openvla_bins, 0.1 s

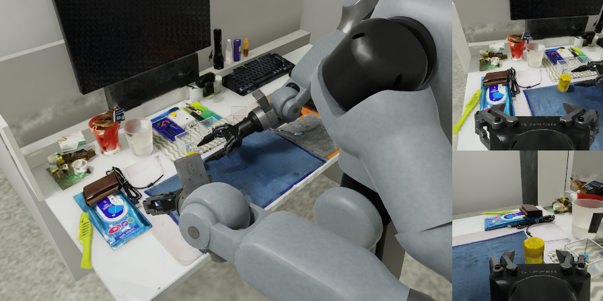R -70 6 1053, -87 50 -1, -36 -60 72, 74. L -118 85 769, -37 -4 93, 88 -32 34, 102. Camera 750, 0 -76 -65

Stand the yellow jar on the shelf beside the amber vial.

123 131 128 128 128 128 186 128 128 128 128 128 128 255
